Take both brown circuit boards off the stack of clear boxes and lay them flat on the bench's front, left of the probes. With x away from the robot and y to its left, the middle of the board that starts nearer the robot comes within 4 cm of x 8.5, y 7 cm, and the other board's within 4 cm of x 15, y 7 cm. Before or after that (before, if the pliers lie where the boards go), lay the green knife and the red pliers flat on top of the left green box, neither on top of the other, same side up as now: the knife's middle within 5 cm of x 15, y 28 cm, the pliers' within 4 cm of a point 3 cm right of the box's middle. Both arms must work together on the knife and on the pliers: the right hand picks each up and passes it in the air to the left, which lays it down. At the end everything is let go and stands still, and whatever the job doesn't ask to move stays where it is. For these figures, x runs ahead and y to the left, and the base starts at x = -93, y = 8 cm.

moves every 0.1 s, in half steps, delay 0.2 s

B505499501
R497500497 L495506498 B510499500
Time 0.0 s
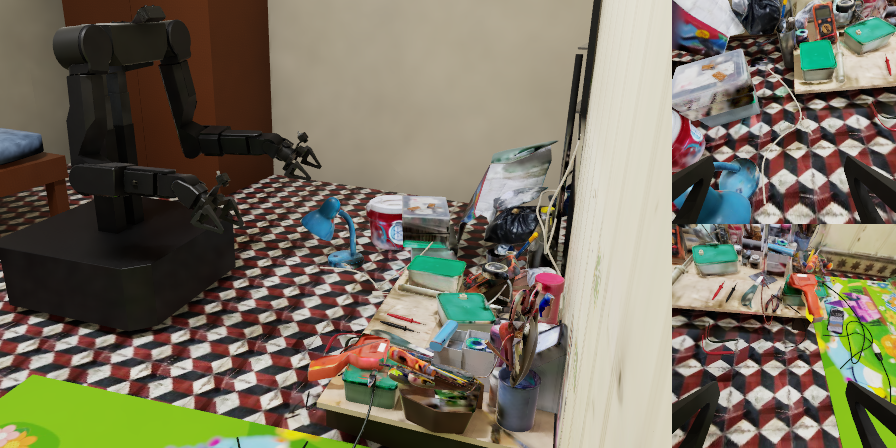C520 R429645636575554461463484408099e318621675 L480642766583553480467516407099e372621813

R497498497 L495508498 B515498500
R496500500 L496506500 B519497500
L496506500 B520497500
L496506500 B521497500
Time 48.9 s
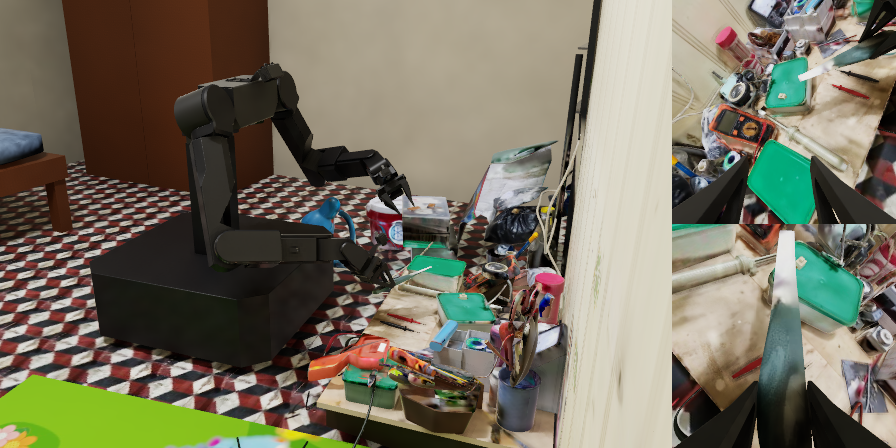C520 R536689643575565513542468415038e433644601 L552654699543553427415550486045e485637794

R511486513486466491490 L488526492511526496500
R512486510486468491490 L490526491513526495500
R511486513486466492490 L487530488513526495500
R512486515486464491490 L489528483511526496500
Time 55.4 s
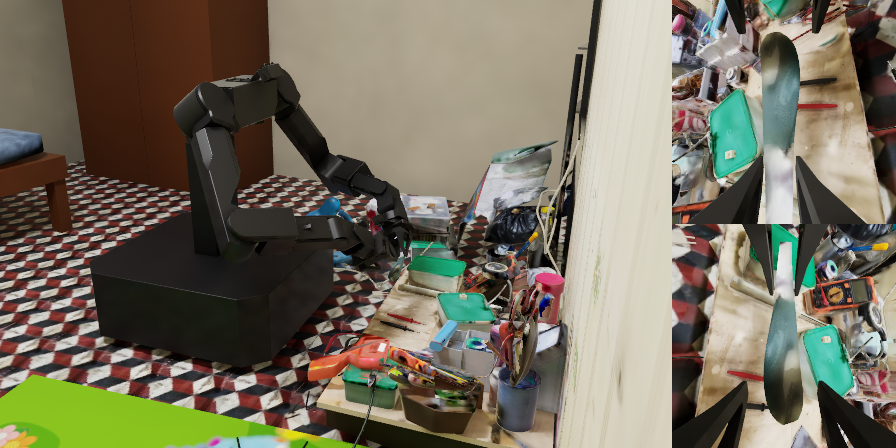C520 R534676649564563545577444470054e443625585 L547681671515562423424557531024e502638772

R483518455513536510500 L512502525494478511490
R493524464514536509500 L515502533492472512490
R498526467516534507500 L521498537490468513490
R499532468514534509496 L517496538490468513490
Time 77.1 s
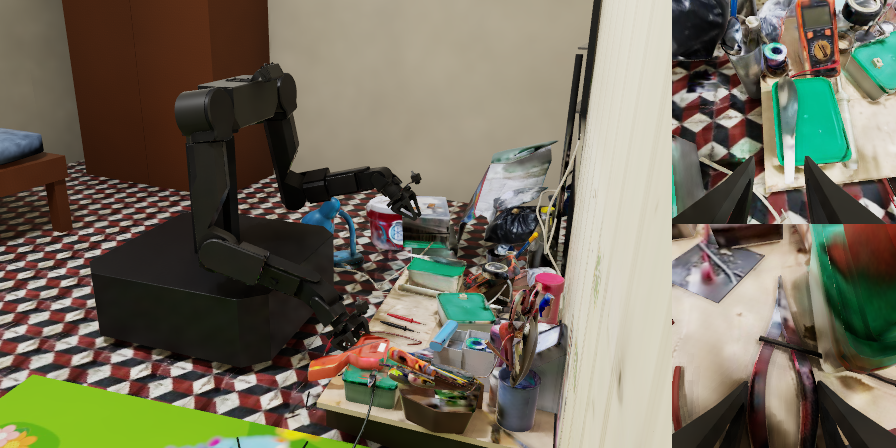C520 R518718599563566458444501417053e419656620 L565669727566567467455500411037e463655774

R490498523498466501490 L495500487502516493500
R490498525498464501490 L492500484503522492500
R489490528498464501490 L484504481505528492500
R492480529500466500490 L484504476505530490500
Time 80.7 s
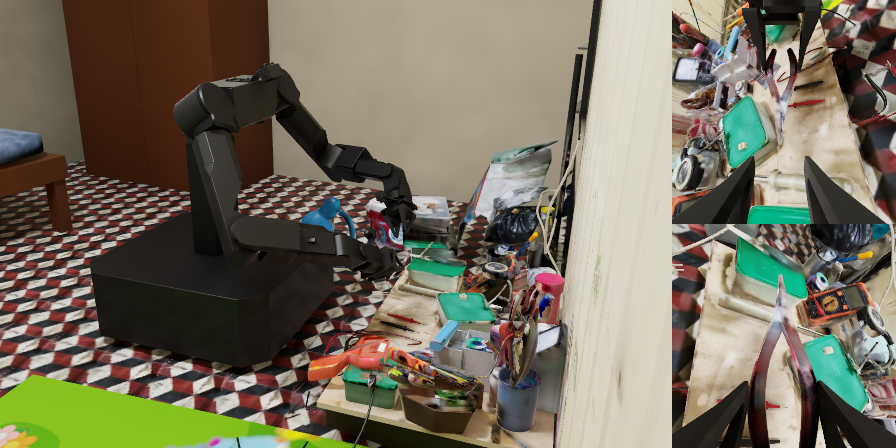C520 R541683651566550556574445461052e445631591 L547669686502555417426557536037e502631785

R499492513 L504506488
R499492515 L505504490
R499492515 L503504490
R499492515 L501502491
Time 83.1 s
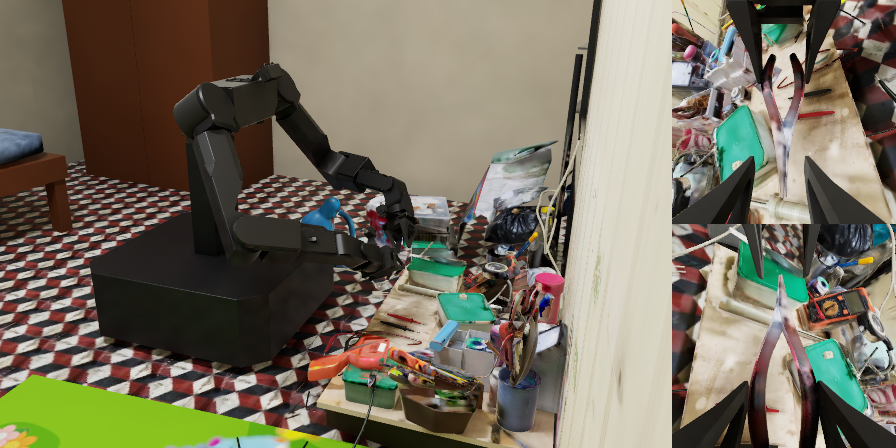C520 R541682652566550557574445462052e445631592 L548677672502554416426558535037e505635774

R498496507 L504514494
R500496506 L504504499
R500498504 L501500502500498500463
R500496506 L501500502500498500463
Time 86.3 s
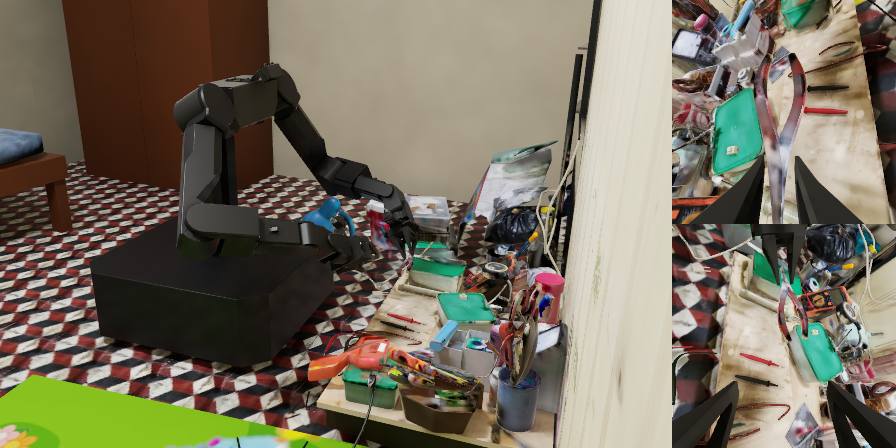C520 R519666632565548559574443464069e422617573 L552681673515553417416552518022e500640772

R475498469 L502498516491470514490
R481502479 L505496519488468513490
R486502480 L503502525491468514490
R491500488 L505500524491468514490
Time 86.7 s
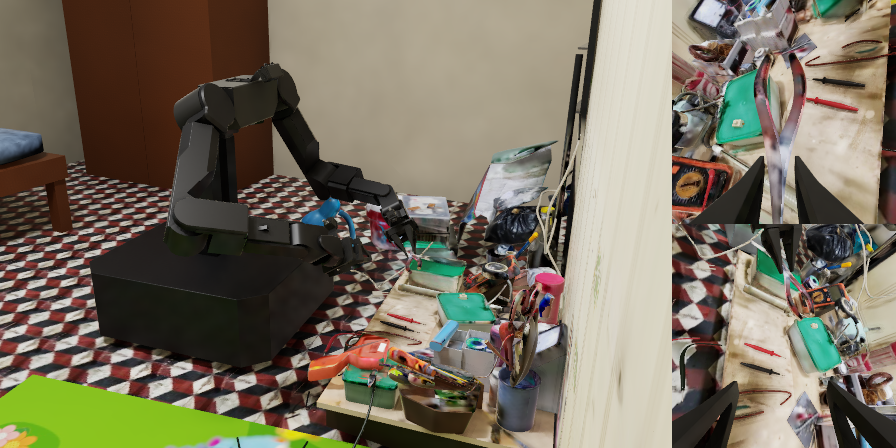C520 R514666626565548559574443464069e417613571 L555682678527552419411545499022e492645773

R491500488 L504498522488466513490
R489502489 L506496521488466513490
R491502488 L502498521491468514490
R491502488 L504498522491468514490
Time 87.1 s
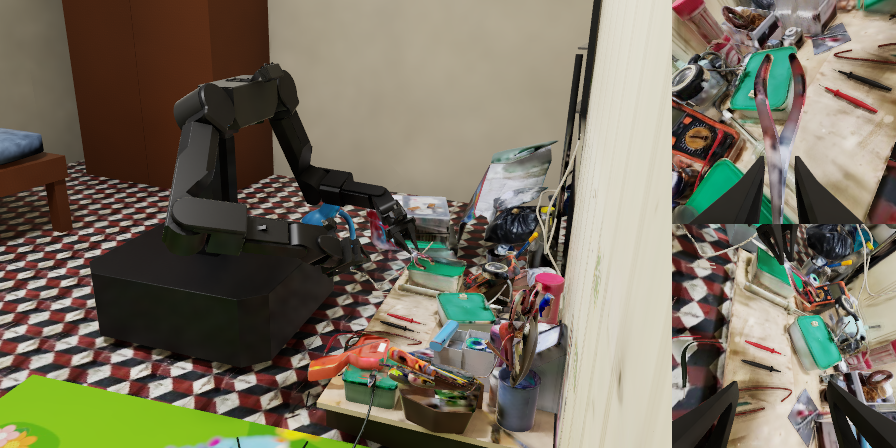C520 R514666625565548558574444464069e417613570 L558682685542552425410535474022e483650772

R491502488 L507496523488466513490
R491502488 L507498523490466513490
R491500488 L505500524491468514490
R492502490 L504498522490468513490
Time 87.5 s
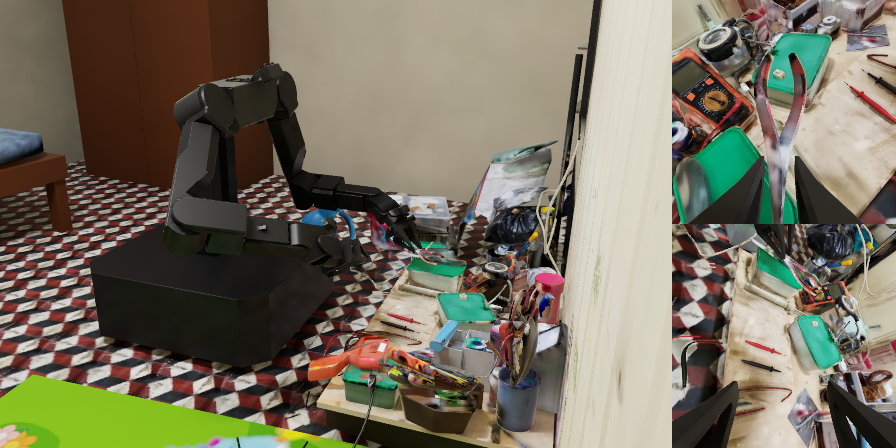C520 R514666625565548558574444464069e416613570 L562683691555553436417525450022e474654769

R496502495 L507496525490466513490
R497502497 L505500524488466513490
R497502497 L505502524490466513490
R497502497 L506512526491468514490
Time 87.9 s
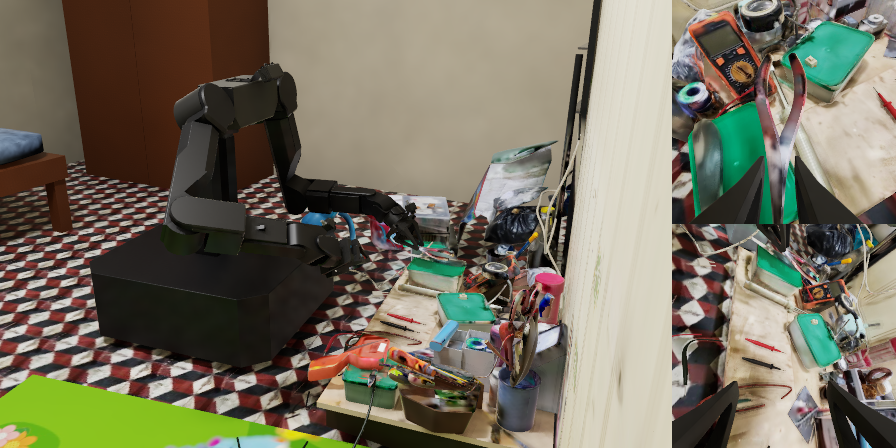C520 R513666624565549558574444464069e416612570 L565683697564557448430514429022e468658763

R497500497 L505516524490468513490
R497500497 L504538522492472512490
L499554513494480511490
L494560511498488511490
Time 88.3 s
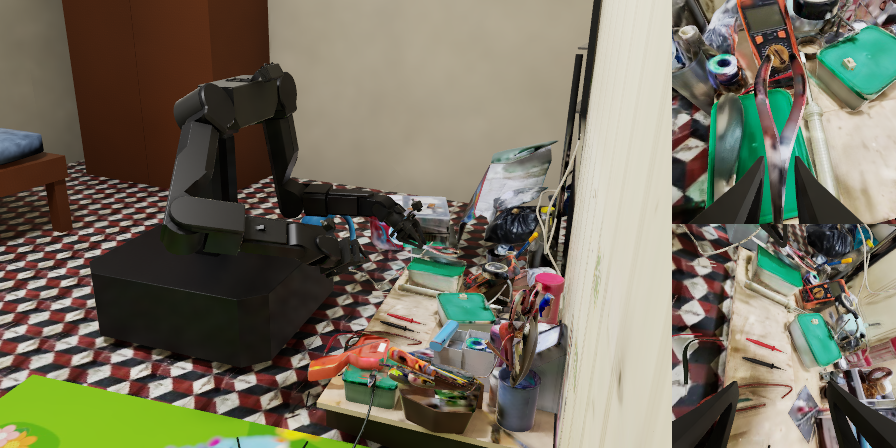C520 R513666624565549558574444464069e415612570 L568685703570559461449504414022e464660756

L492556507501494508490
L493546503
L491542499
L493534498
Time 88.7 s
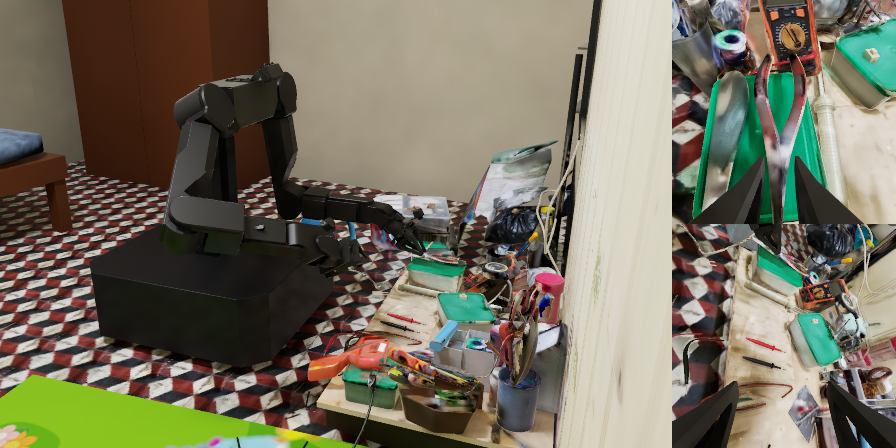C520 R513666624565549558574444464069e415612570 L568693705571561465456500410022e463660754

L495530498
L494528496
L497526497
L497524497
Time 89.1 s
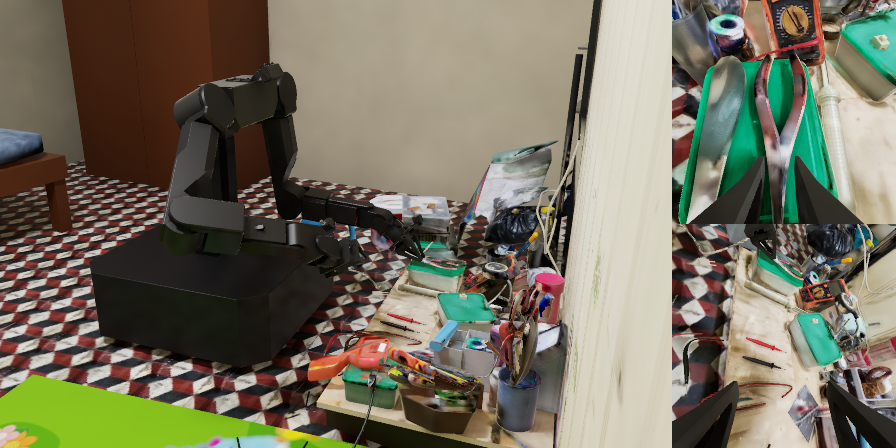C520 R513666624565549558574444464069e415612570 L567698706571562465456500410022e463660754

L497522497
L497516497
L497510497
L499506496
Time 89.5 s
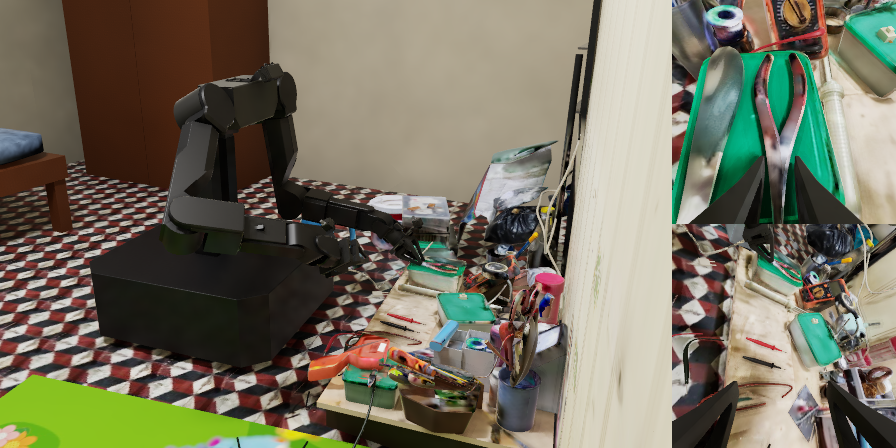C520 R512666624565549558574444464069e415612570 L567701706570562466456499410022e463660753

L499506496
L499506496
L497506497
L497508497
L496506495
L497506497
L499504496
L497506497
L499506496
L497506497
L497504497
L497504497
L499504496
L499504496500502500515
L499504496500502500515
L497504499500500500513
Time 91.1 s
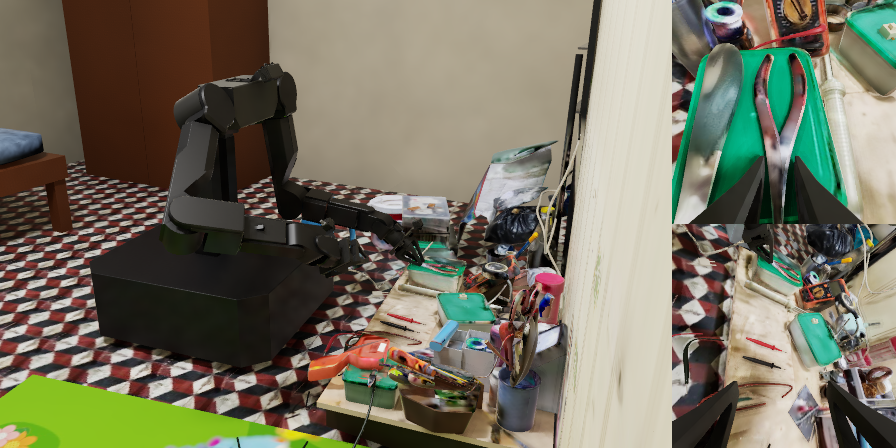C520 R512666624565549558574444464069e415612570 L567701706570562466456500410022e463660753

L496508500
L493508498
L493508498
L493510498
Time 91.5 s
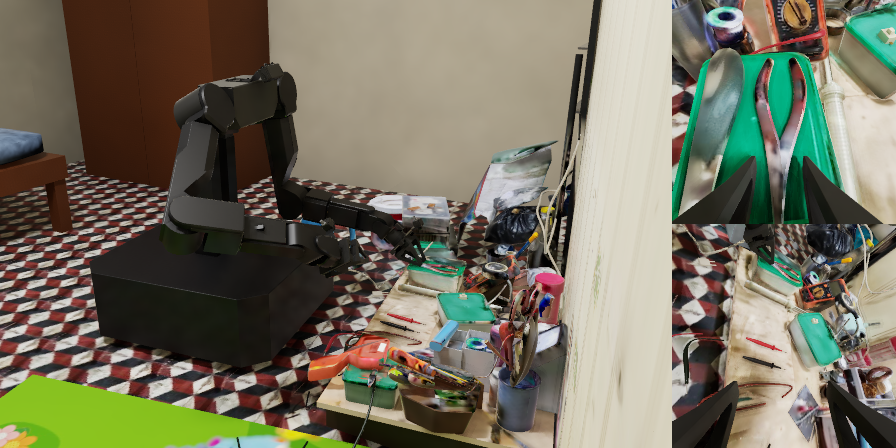C520 R512666624565549558574444464069e415612570 L568700706571561465456500410035e463660753

L491498499
L487488501
L487456509
L487428516500500500500
L495416549501498502506
L510414576501496502506
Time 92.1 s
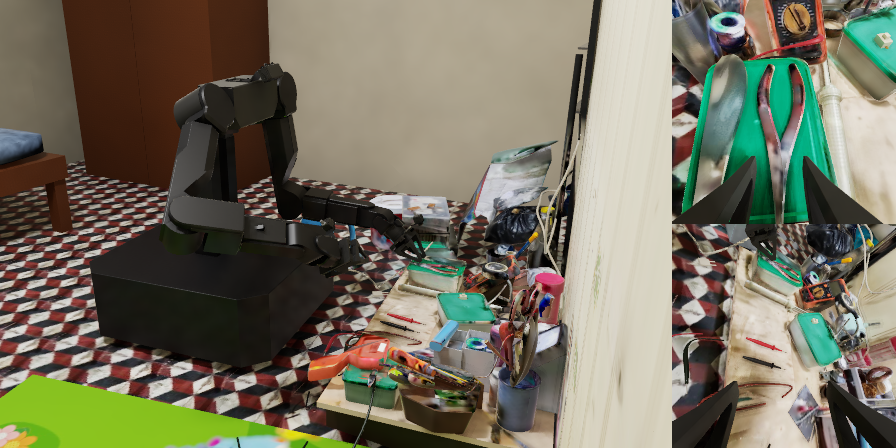C520 R512666624565549558574444464069e415612570 L567695706569564466456500410035e463660754

L527420608506494500538
L530428617507494502536
L527444599505494502522
L527450580504496500505
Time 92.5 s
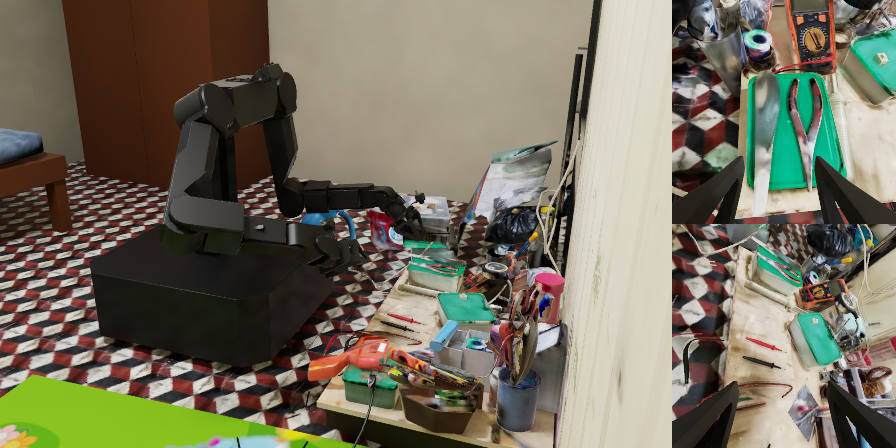C520 R512666624565549558574444464069e415612570 L568682719566568468458497409062e463659760

L522456569503498503500
L516470552
L517472556504496499500
L513476561503498503500
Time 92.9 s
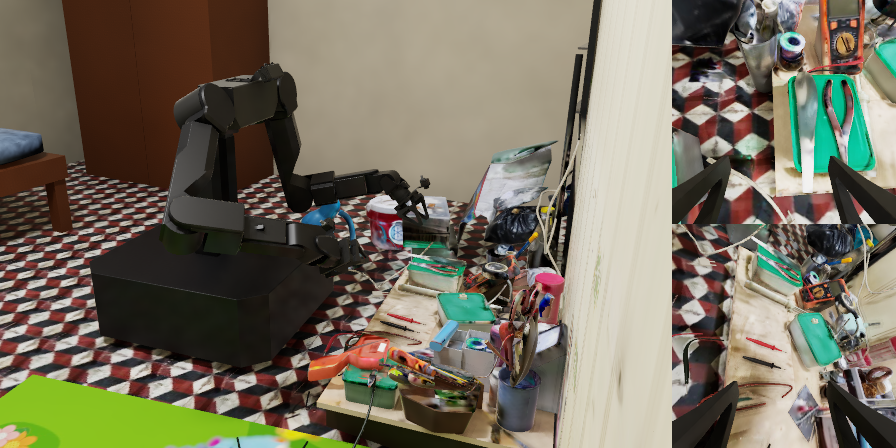C520 R512666624565549558574444464069e415612570 L572674733564571471460498408074e467656768

L521470582506496504500
L518478564505496502500
L515490556503496503500
L509502563502498510500
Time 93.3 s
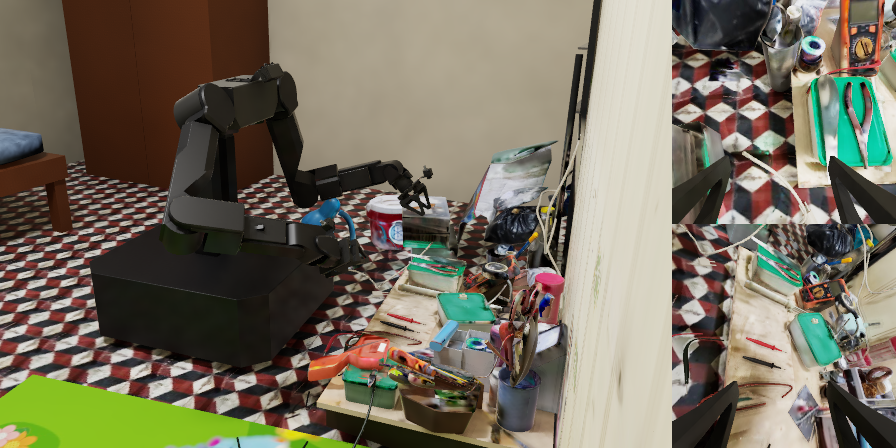C520 R512666624565549558574444464069e415612570 L575668744564572473462499408074e470654774

L517498588505494509500
L517494571506494504500
L512502560503496507500
L512508564502498510500
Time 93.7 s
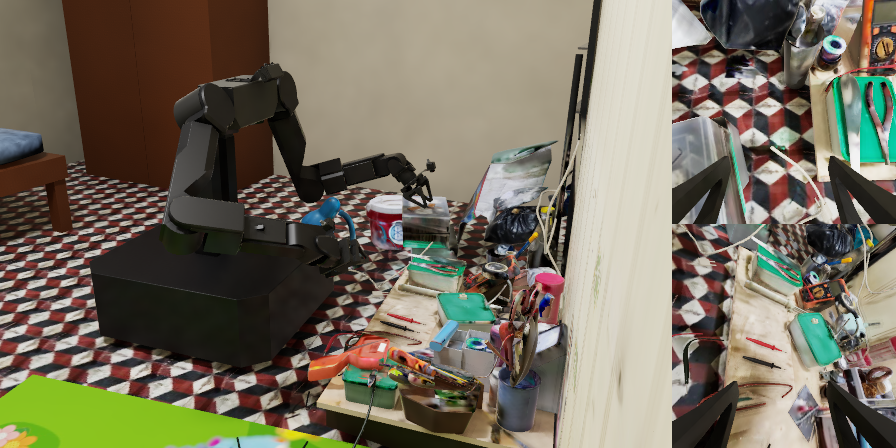C520 R512666624565549558574444464069e415612570 L578666755562574475464500407074e474650780

L517508588504496509500
L512502570504494505500
L510510565503494507500
L510516565504496509500
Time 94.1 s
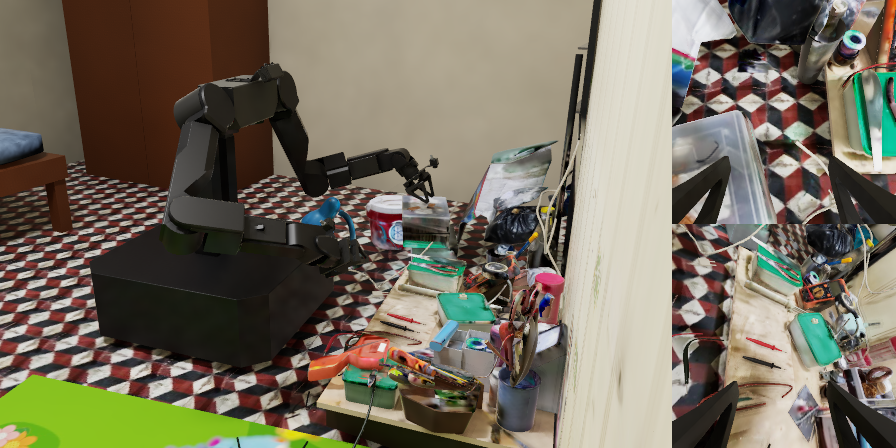C520 R512666624565549558574444464069e415612570 L581665766559577477464499407074e477646786

L515518589504494511500
L510508569503496507500
L508512565502494506500
L509518567501496508500
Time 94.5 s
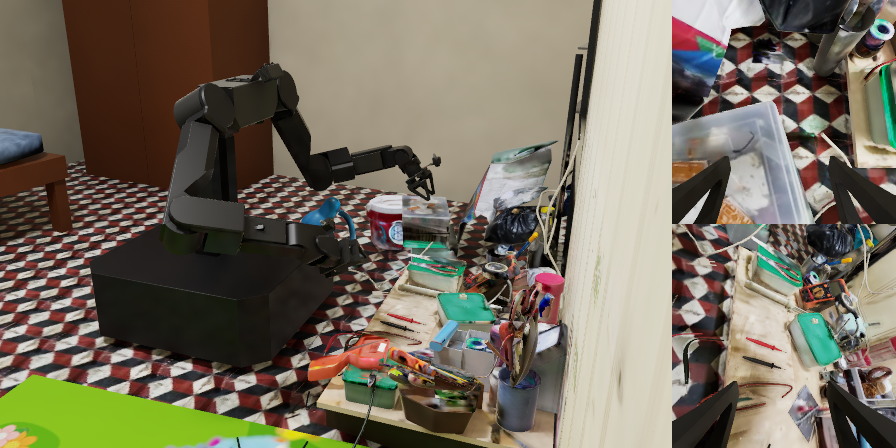C520 R512666624565549558574444464069e415612570 L583667777556580480466500406074e479642792

L510518582504494509500
L510508569503494507500
L505512552503496507500
L504514544500498506500
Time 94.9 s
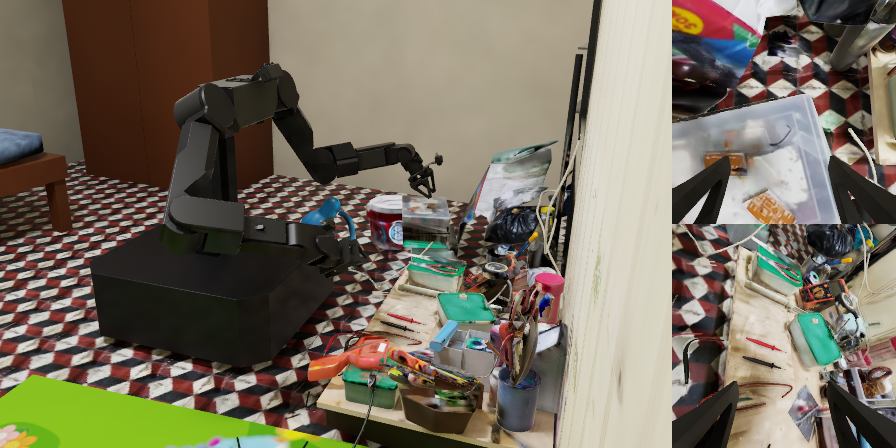C520 R513666624565549558574444464069e415612570 L586668788554582482468500405074e482637797

L503512546502498506500
L501508542502496506500
L500508532502498506500
L499510526
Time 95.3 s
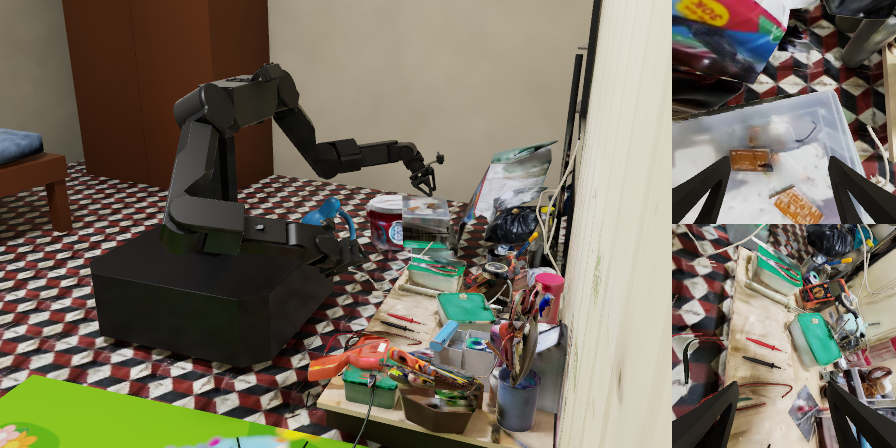C520 R513666624565549558574444464069e415612570 L587669795552583483469500405074e484633799

L499508524
L499506524
L499506524501498504500
L500506528
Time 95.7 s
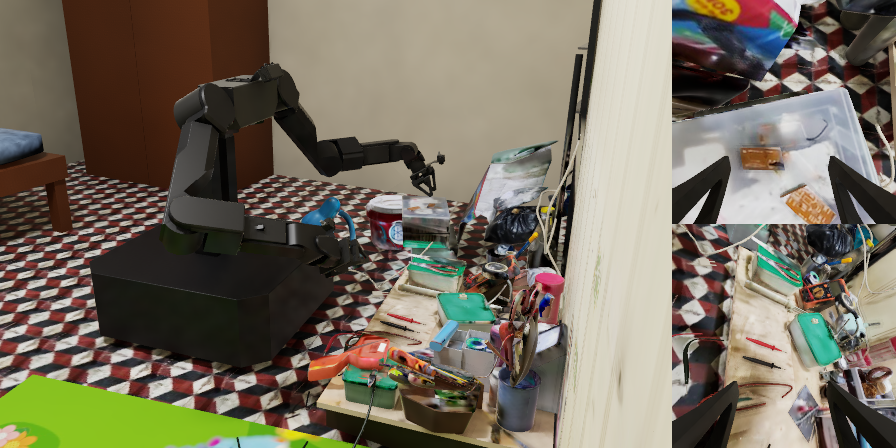C520 R513666624565549558574444464069e415612570 L588670798551584483469499405074e486631801

L500506528
L498504522
L493504516
L494504513
